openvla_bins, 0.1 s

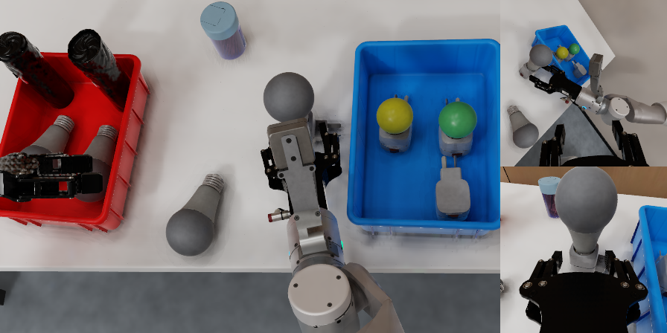R 61 -35 898, -5 -69 72, 96 -22 -14, 57. L -158 6 683, 94 -4 33, 33 25 -91, 61. Camera 870, -21 -35 -91

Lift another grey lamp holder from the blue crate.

128 137 111 115 132 133 171 128 127 128 128 128 128 211
